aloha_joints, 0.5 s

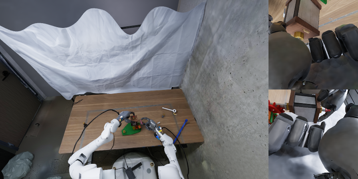R joints -77 -20 5 -109 39 -3 34, 448 -117 244, -6 95 30, -88 -19 44, 56, tips -76 -133 221, -76 -201 222, -31 -144 124, -10 -148 121, 4 -149 111. L joints 27 43 46 -134 26 43 -34, 495 -27 226, -2 -50 -87, 100 2 -3, 63, tips -60 126 229, -59 203 230, -23 143 133, -4 147 129, 11 154 118. Camera -90 -40 1311, 67 -1 -75, -6 -100 -3
[0.472, 0.745, 0.803, -2.340, 0.449, 0.758, -0.589, 0.67, -0.060, 0.126, 0.229, -0.059, 0.203, 0.230, -0.023, 0.143, 0.133, -0.004, 0.147, 0.129, 0.011, 0.154, 0.118, -1.340, -0.352, 0.088, -1.902, 0.680, -0.049, 0.602, 0.59, -0.076, -0.133, 0.221, -0.076, -0.201, 0.222, -0.031, -0.144, 0.124, -0.010, -0.148, 0.121, 0.004, -0.149, 0.111]

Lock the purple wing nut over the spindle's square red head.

[0.476, 0.746, 0.805, -2.338, 0.450, 0.755, -0.584, 0.81, -0.062, 0.120, 0.229, -0.061, 0.207, 0.230, -0.023, 0.143, 0.133, -0.004, 0.147, 0.129, 0.011, 0.155, 0.117, -1.340, -0.352, 0.088, -1.902, 0.680, -0.049, 0.602, 0.61, -0.076, -0.133, 0.221, -0.075, -0.200, 0.222, -0.031, -0.144, 0.124, -0.010, -0.148, 0.122, 0.004, -0.150, 0.111]
